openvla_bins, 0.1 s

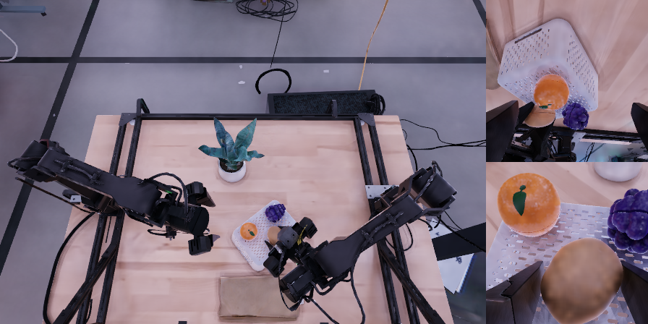R 92 214 802, -52 -19 83, 70 -65 29, 51. L -77 155 743, 52 27 81, -18 -89 42, 79. Camera 932, -1 -42 -91

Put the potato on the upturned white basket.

128 128 128 128 128 128 218 128 128 128 128 128 128 255
